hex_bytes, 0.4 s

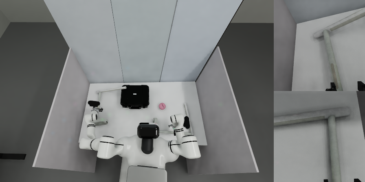R 319 1384 358, 15 99 -1, -7 0 -100, 50. L -388 1381 577, -10 83 55, 98 17 -8, 51. Camera 1473, -1 87 49, 100 1 0

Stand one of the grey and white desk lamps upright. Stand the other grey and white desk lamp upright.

7F77FB8398068007E43387FA7EA83981C7F37D7305
